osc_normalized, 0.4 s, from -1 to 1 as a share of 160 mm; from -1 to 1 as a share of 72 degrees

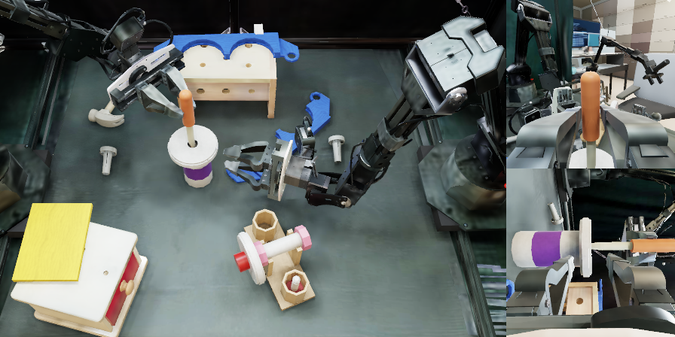R 14 7 111, 35 94 1, 0 -1 100, 35. L 49 83 212, -70 -71 2, -71 70 -1, 20. Camera -500 -11 857, 55 -3 -84, -2 -100 2

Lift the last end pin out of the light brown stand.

[-0.230, -0.154, 0.242, 0.016, 0.033, 0.001, 0.00, -0.001, 0.007, 0.164, -0.007, -0.014, -0.009, 0.82]
